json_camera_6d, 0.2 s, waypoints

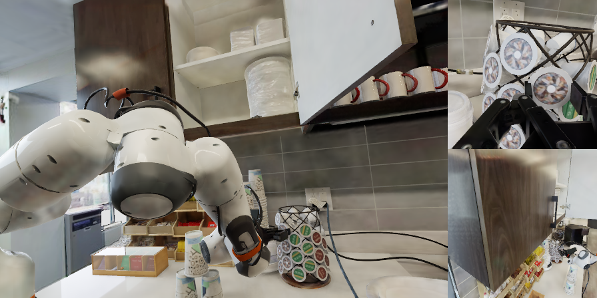R 226 316 842, 82 3 57, 57 -21 -80, 47. Camera 471, -9 -99 8
{"arm": {"position": [0.226, 0.316, 0.842], "rotation": [-0.090, -0.978, 0.188, 0.566, -0.206, -0.798], "gripper": 0.047}}

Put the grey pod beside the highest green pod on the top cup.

{"arm": {"position": [0.220, 0.315, 0.838], "rotation": [-0.100, -0.978, 0.183, 0.562, -0.207, -0.801], "gripper": 0.040}}
